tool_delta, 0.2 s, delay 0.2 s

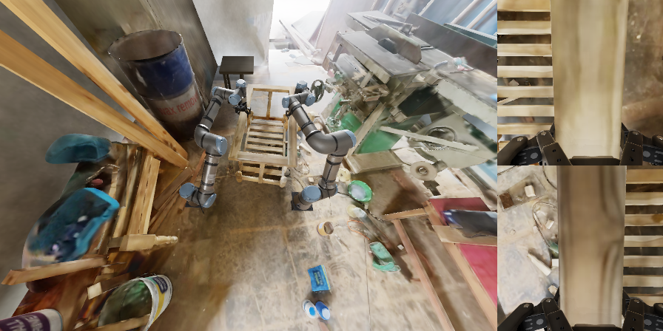R 385 902 975, 3 100 -6, -99 3 15, 70. L -55 915 1038, 2 100 1, -99 2 16, 73. Camera 1390, -1 87 49, 100 1 0

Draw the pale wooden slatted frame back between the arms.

R500499495500499500483 L499499487501498500484
